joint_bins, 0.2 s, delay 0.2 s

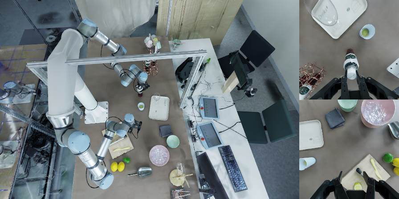R joints 44 -73 122 -103 119 77, 415 -304 208, 0 0 -100, -36 -93 0, 71. L joints -46 -144 -90 -53 -118 10, 520 171 227, -16 25 -96, -82 -57 -1, 30. Camera 528 -792 1770, 5 45 -89, 99 -10 0

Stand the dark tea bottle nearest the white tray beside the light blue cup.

128 128 128 128 128 128 209 129 129 129 125 128 127 35
